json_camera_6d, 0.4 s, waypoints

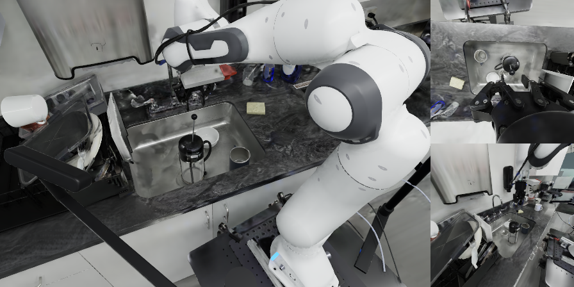R -67 -130 921, 1 66 75, -93 29 -25, 52. Camera 863, 0 -66 -75
{"arm": {"position": [-0.067, -0.130, 0.921], "rotation": [0.376, 0.692, -0.616, -0.927, 0.285, -0.245], "gripper": 0.052}}

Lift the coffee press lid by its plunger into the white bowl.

{"arm": {"position": [-0.072, -0.094, 0.956], "rotation": [0.375, 0.691, -0.618, -0.927, 0.284, -0.244], "gripper": 0.052}}
